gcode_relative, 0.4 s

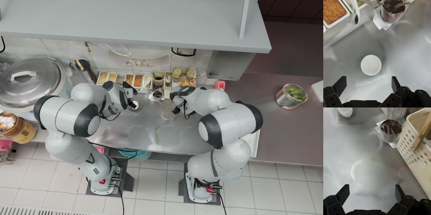R 449 -129 111, 20 37 -91, 89 -46 0, 88. L 454 204 111, 24 -19 -95, -61 -80 1, 88. Camera -151 -48 1221, 47 2 -88, 7 -100 2

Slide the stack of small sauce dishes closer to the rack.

T1 G91 G1 X-0.3 Y-0.6 Z0.5 A0.0 B0.0 C0.0 S88.4
T2 G91 G1 X3.8 Y-5.8 Z-10.4 A0.1 B0.6 C-1.1 S88.4
